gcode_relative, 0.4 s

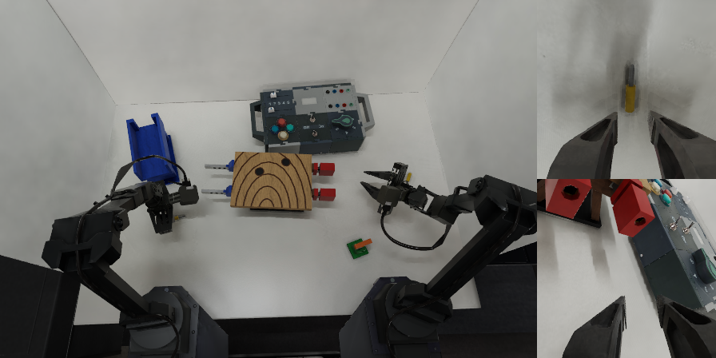R 362 -265 98, 60 67 -43, 74 -26 62, 26. L 286 325 44, 0 -1 -100, -98 -22 0, 25. Camera -20 32 1017, 39 -1 -92, -4 -100 -1

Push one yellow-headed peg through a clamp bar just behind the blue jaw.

T1 G91 G1 X0.0 Y0.0 Z0.0 A0.0 B0.0 C0.0 S26.4
T2 G91 G1 X0.4 Y-0.1 Z-13.2 A0.0 B0.0 C0.0 S24.1
